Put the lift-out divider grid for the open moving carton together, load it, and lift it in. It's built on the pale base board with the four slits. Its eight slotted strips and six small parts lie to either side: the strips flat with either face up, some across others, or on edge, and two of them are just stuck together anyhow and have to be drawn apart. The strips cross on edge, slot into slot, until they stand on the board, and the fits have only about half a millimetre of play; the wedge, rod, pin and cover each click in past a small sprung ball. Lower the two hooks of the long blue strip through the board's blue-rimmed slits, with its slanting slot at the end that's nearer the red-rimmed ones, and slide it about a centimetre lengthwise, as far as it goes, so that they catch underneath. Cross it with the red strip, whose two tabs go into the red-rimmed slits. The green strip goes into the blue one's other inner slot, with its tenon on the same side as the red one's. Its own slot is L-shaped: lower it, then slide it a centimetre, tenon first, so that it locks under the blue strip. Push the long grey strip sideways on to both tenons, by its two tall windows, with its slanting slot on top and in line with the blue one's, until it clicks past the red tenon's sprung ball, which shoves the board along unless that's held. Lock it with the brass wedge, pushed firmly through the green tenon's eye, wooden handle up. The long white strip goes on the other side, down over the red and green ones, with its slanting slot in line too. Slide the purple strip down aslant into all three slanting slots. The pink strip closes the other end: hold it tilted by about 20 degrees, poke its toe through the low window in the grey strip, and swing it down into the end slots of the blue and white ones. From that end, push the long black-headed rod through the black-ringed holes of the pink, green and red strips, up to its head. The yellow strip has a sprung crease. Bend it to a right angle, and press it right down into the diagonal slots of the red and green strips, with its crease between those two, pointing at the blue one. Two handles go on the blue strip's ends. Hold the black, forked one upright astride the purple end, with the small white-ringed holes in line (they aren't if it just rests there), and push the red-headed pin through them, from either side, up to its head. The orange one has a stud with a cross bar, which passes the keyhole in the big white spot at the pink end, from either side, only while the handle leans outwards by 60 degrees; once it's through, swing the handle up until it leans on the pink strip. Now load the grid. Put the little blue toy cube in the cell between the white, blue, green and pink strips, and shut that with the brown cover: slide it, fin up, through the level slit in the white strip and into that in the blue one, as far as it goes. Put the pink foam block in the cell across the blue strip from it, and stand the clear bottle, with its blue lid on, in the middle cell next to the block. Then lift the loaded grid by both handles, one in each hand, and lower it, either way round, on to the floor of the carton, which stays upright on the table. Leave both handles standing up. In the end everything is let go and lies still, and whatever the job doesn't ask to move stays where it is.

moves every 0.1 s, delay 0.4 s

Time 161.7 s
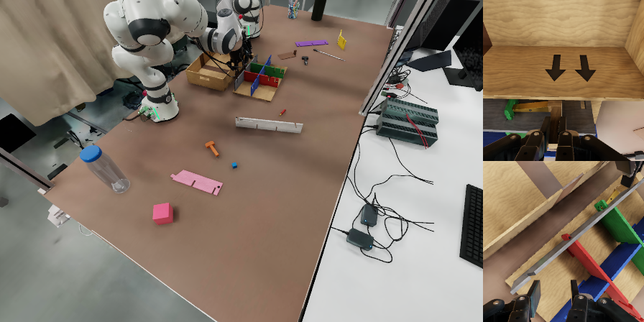C554 R494681545518594530585470543040e420565444 L511695604552583479538500593014e509550687

L498500501
L498500502
L498500502
L498500502
L498500501
L498500501
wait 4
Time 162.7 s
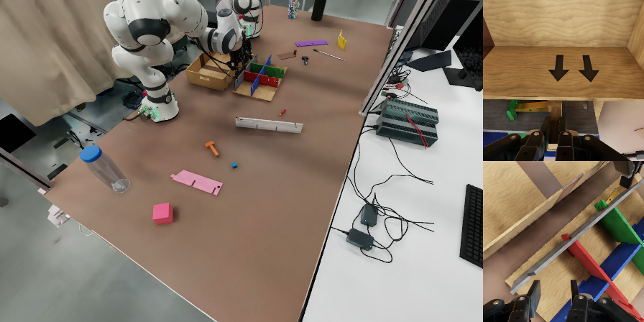C554 R494681545518594530585470543040e420565444 L510695604552583479538500593014e509550687

L498500497
L496500494
L495500490
L494500488
L494501487
L493501486
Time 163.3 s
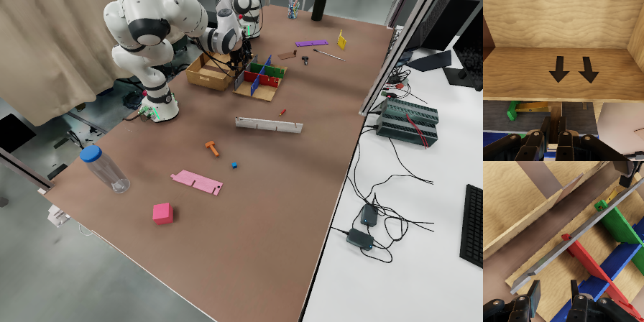C554 R494681545518594530585470543040e420565444 L510695603552583479537500593014e509551686

L493501486
L493500486
L492500486501500500490
L492500486
L493500488
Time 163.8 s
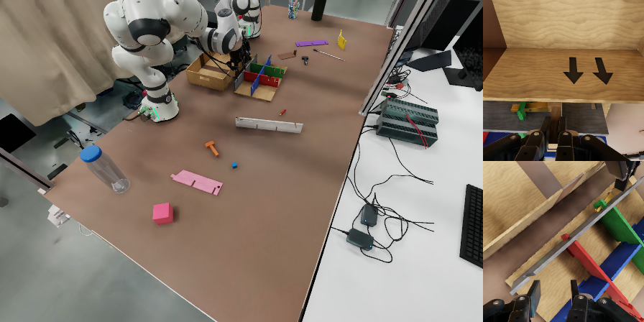C554 R494681545518594530585470543040e420565444 L508695600552583479537500593014e509552684

L496501491
L498501495
L498501495
L498501496
L498501496
